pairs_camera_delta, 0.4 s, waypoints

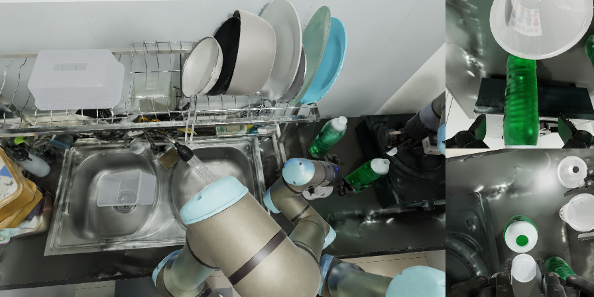R 549 0 843, -4 45 89, -100 -10 0, 31. L 437 95 908, 77 10 63, -25 -86 44, 87. Camera 1030, 4 -45 -89

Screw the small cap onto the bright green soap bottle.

R: position x=+0 y=+0 z=+0 grip=-16 | L: position x=+56 y=-10 z=+21 rotation rx=+1.3 ry=+1.6 rz=+4.9
